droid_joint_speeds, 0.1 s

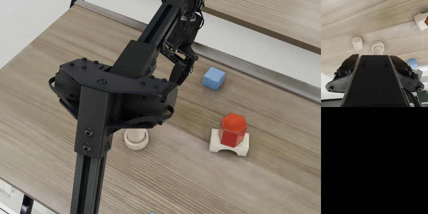R joints 9 33 -26 12 104 27, 359 86 115, -39 13 -91, -32 -95 0, 51. Camera -23 -120 583, 54 29 -79, 48 -88 0

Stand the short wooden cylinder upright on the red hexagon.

[0.23, 0.27, -0.12, 0.32, 0.14, 0.23, 0.00]
